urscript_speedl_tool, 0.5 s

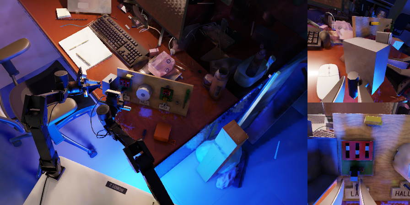R -176 1141 725, 28 13 95, 96 -2 -28, 26. L -289 1118 774, 94 18 29, 33 -27 -91, 20. Camera 1244, 0 86 51, 100 0 0

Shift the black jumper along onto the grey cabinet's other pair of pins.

speedl(in_tool([-0.005, 0.005, 0.004, 0.01, 0.00, 0.01]), a=5) # right
rq_move(181) # right
speedl(in_tool([0.000, 0.000, 0.000, 0.00, 0.00, 0.00]), a=5) # left
rq_move(199) # left
